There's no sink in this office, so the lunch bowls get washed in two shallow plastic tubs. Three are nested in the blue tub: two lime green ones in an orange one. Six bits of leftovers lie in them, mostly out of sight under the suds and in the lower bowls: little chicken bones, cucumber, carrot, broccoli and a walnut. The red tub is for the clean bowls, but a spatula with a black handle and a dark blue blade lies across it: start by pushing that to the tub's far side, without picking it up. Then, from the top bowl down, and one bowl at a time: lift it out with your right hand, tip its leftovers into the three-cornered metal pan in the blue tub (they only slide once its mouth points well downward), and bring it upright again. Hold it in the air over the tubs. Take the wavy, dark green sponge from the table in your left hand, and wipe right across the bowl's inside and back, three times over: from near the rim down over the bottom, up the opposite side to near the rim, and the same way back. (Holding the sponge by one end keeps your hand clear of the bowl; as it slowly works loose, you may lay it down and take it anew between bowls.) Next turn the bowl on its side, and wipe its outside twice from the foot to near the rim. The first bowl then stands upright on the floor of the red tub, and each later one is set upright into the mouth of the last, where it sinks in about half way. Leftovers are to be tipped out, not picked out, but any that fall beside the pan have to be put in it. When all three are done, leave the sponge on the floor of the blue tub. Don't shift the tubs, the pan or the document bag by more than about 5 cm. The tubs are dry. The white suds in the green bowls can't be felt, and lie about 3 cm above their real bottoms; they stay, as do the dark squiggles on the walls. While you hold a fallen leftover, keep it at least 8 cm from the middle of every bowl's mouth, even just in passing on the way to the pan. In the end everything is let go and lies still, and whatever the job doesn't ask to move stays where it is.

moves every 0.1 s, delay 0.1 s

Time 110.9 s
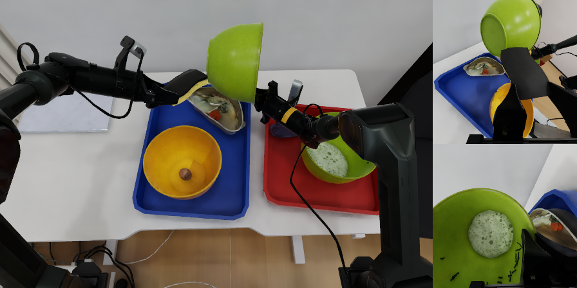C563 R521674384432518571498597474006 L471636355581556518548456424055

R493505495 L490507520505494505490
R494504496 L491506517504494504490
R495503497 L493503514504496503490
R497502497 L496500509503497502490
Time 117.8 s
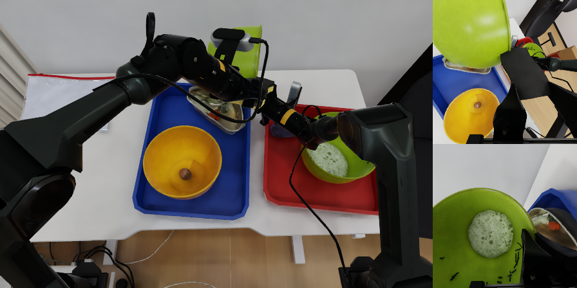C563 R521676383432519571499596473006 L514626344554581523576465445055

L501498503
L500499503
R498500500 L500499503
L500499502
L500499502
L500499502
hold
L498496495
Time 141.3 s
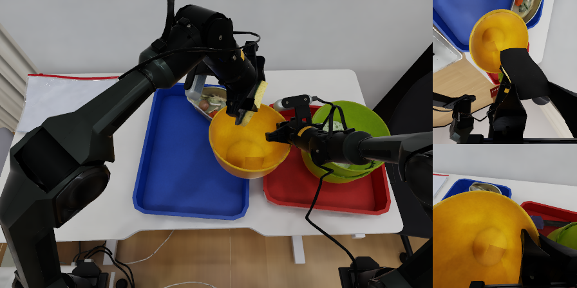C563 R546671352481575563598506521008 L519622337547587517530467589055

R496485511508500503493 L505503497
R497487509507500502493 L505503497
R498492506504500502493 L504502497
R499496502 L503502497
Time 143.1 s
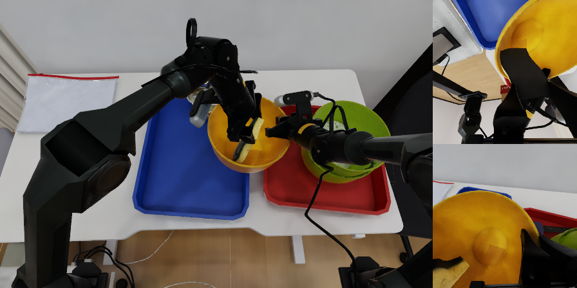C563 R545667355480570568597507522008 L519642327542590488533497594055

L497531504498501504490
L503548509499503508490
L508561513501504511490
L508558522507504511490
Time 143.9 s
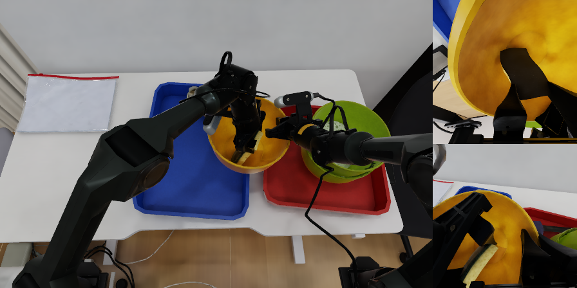C563 R546667355480570568597507522008 L523667335527596494539495592055

L515488540524511493490
R496501498 L512469543522511487490
R493503495 L511451547521509482490
R491505493498497499493 L511433546519503478490
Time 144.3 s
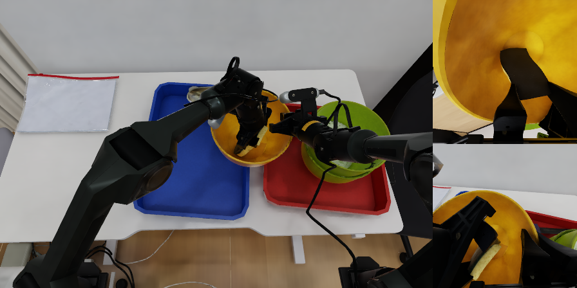C563 R548665358481568571598507519008 L525667340529596504549482585055

R490509489496496498493 L515419543518497475490
R491516485493495497493 L518420537517495477490
R492521482492495497493 L518427527515495480490
R499510493497498498493 L505473509507499493490
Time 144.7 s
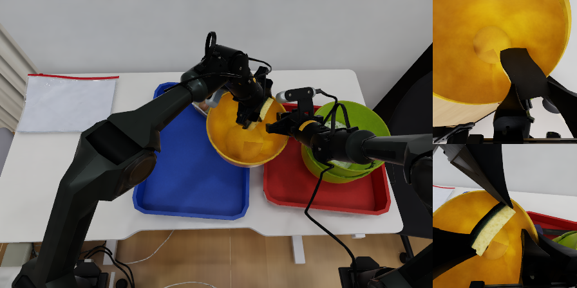C563 R545665356479569570597508521008 L528650350548586516541461583055

R503503500 L498506502504501500490
R503502501 L494531500503503508490
R502500502 L492548499502505514490
R501498503 L493557492499502516490
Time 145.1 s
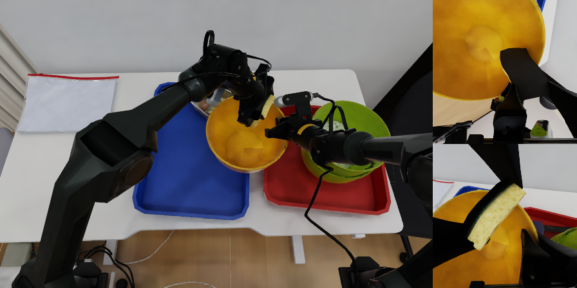C563 R545668355479571568597507522008 L528651350547586517542461582055

R501496503 L494561487495497516490
R501496503 L489546482489491514490
R501496503 L483531478485488512490
R501496503 L481512471480490508490
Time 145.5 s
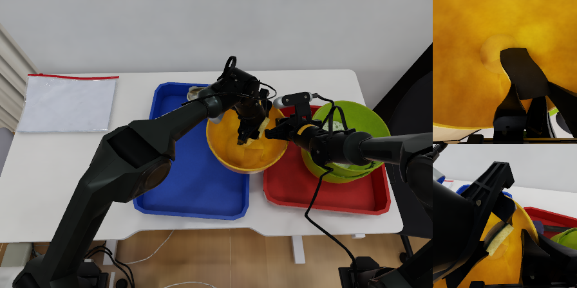C563 R545668355480571567597506523008 L526668344532594511545475586055

R501496503 L480501464476493505490
R501496503 L481484459477495500490
R500496503 L482468460480496496490
R500496503 L481452469487496493490
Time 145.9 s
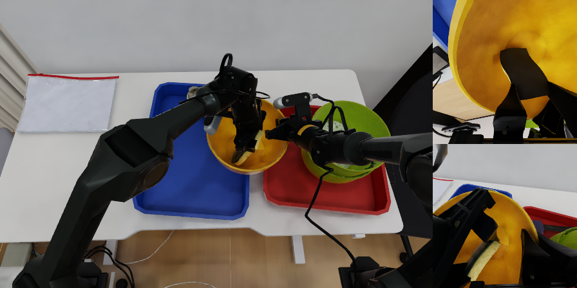C563 R545668355480571567597506523008 L522666333530595492538496592055

R500497502 L481441480493496491490
R499497502 L484447485496497493490
R500497502 L488455489499498494490
R500498501 L492480493498499498490
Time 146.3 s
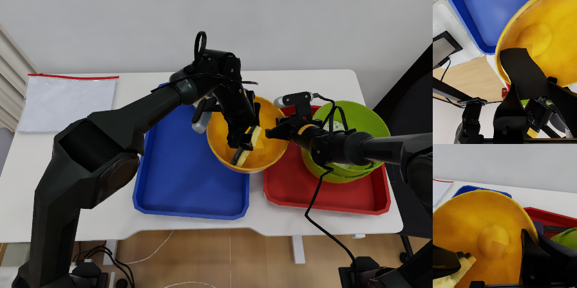C563 R545668355480570568597506523008 L519647327540591488534498594055

L494500498
L499527502497502505490
L503546506498503508490
L506559513501504511490
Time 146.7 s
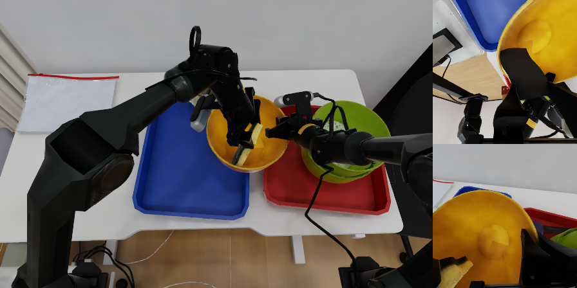C563 R545667355480570568597506523008 L519648327540591487534499594055

L507561517505504513490
L508546528513504510490
L507531538519503508490
L509514539523506502490
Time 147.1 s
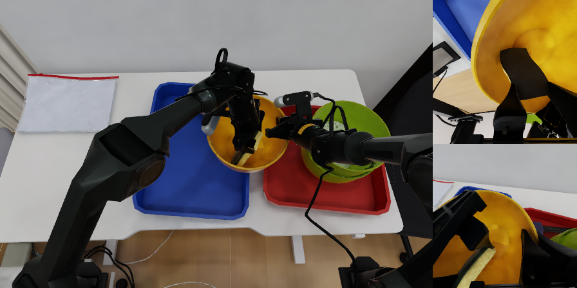C563 R545667355480570568597506523008 L522666333529595491538497592055

L513503538525508497490
R499502499 L513483538524511492490
R496502497 L510467542522512488490
R493504494 L510448542520508483490
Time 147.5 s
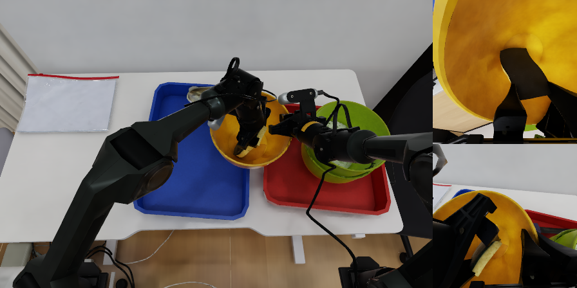C563 R548666358481568571598506520008 L525668340529596504548482586055

R492506492497498500493 L515430543518502477490
R493511488495497499493 L518422539517497475490
R493517484493496498493 L520418534516495476490
R499514489495498497493 L509448516509496486490
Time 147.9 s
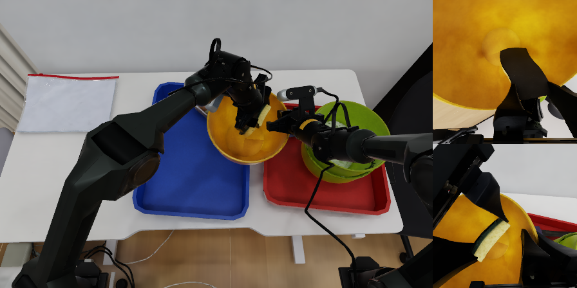C563 R545664358479567571597508521008 L527653349545588515543464583055

R503508495497499498493 L500479506504498495490
R503507497 L496511503503501502490
R502505498 L494532501503504508490
R502503499 L492550497501503513490
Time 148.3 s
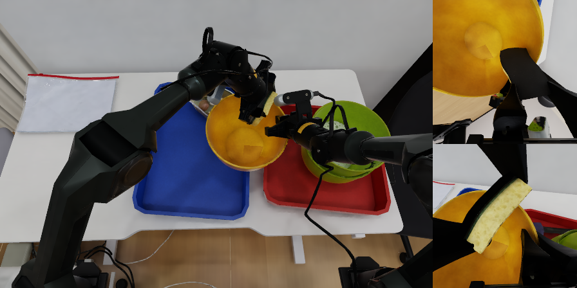C563 R545667356479570568597507523008 L529648350550585518540459582055

L491563492499502518490
R501497502 L489560487494496517490
R500497502 L486551482489491515490
R500497502 L483528476483489511490
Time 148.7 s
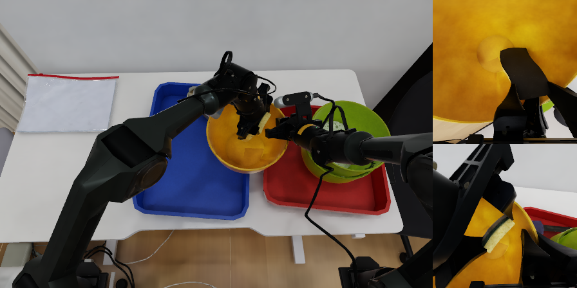C563 R545668355479571567597507523008 L526666346535593513547471583055

R500497502 L481511472479490509490
R500496504 L481496463477493504490
R500496504 L483488456476495500490
R500496503 L483469462481496495490
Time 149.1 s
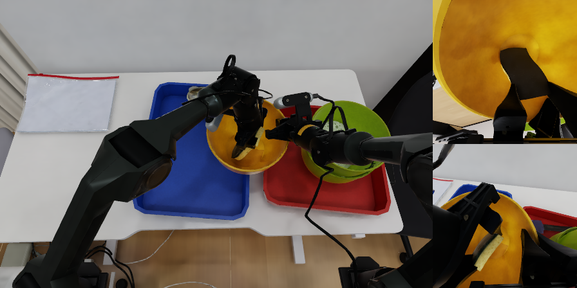C563 R545668354480571567597506523008 L523668336528596496540492591055

R500496503 L482450471487496492490
R500496503 L483442481494496491490
R500497503 L484444484497497492490
R500497502 L488459490499498495490
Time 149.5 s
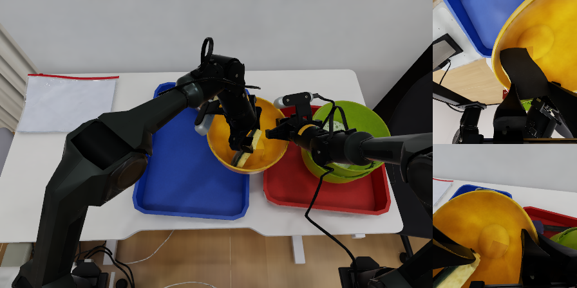C563 R546668355480571567597506523008 L519652328537592487535500594055

R500498502 L491472492499499497490
L493487494
L493495495
L494499496
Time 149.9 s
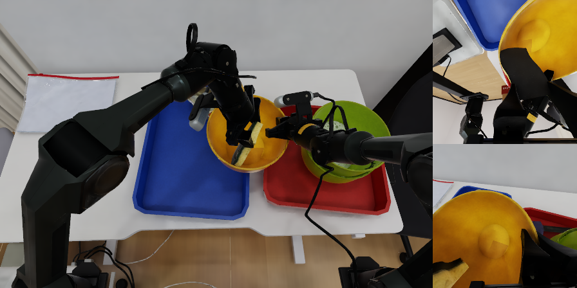C563 R545668355479570568597507523008 L519643326542590488534497594055

L494499497
L494499498
L494499498
L495499498
L496500498
